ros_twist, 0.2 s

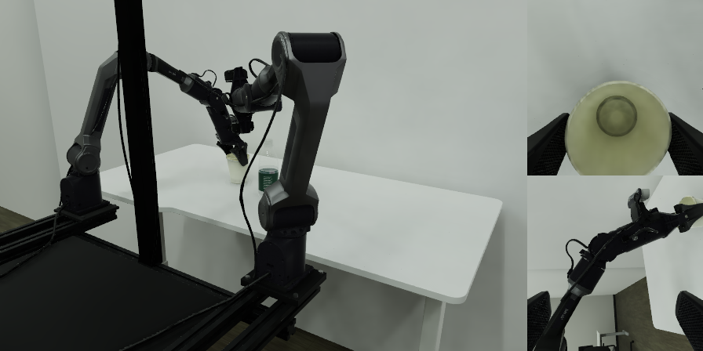R 238 -1 300, 59 78 -19, -7 -19 -98, 99. L 440 150 80, 36 -15 -92, -39 -92 0, 75. Camera -630 -690 476, 78 54 -32, 57 -82 0

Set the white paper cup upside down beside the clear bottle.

right_twist: {linear: {x: 0.002, y: -0.001, z: 0.000}, angular: {x: 0.00, y: 0.00, z: 0.00}}
right_gripper: {position: 0.100}
left_twist: {linear: {x: -0.002, y: 0.004, z: 0.144}, angular: {x: -0.08, y: -0.15, z: 0.03}}
left_gripper: {position: 0.072}
